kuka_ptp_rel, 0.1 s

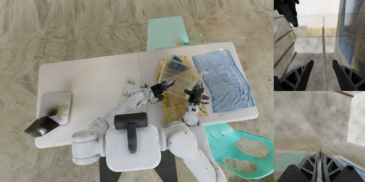R joints -148 -58 110 -130 32 -15 -33, 336 -437 307, 90 -43 3, -43 -90 2, 3. L joints 71 -86 -31 -78 73 -13 6, 370 -291 222, 35 -94 1, 1 -1 -100, 41. Camera -31 -19 1291, 32 -2 -95, -9 -100 -1

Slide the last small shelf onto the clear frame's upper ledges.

R: GRIP(0.0)
L: PTP_REL {A1 0.84, A2 1.79, A3 -0.27, A4 -1.89, A5 -0.22, A6 -0.14, A7 -0.08}
L: GRIP(41.1)
